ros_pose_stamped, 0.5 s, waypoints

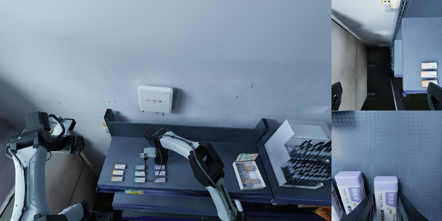R 291 -1 13, -1 0 -100, 100 2 -2, 30. L 239 382 250, 49 0 -87, -2 -100 -1, 98. Camera -110 -20 887, 67 1 -75, 4 -100 3
right_pose: {position: {x: 0.2912, y: -0.0012, z: 0.0135}, orientation: {x: -0.698, y: -0.716, z: 0.007, w: 0.004}}
right_gripper: {position: 0.0302}
left_pose: {position: {x: 0.2395, y: 0.3818, z: 0.2497}, orientation: {x: -0.968, y: 0.011, z: -0.252, w: 0.000}}
left_gripper: {position: 0.0979}

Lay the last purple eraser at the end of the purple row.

right_pose: {position: {x: 0.2972, y: 0.0020, z: 0.0840}, orientation: {x: -0.697, y: -0.714, z: -0.061, w: 0.000}}
right_gripper: {position: 0.0335}
left_pose: {position: {x: 0.2395, y: 0.3816, z: 0.2497}, orientation: {x: -0.968, y: 0.011, z: -0.252, w: -0.001}}
left_gripper: {position: 0.0982}
